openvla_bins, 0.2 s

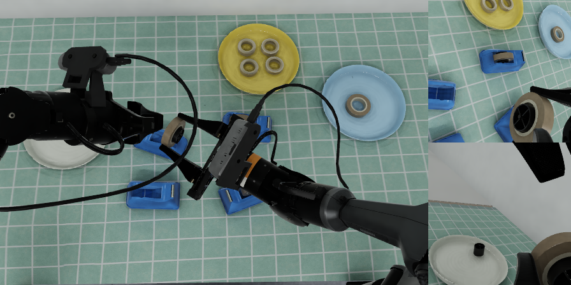R -57 -12 689, -85 -49 19, 50 -87 1, 51. L -98 -32 624, 57 -5 82, 82 10 -57, 31. Camera 858, 3 -35 -93

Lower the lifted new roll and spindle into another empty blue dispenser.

119 122 135 127 130 130 113 121 127 129 142 114 147 77
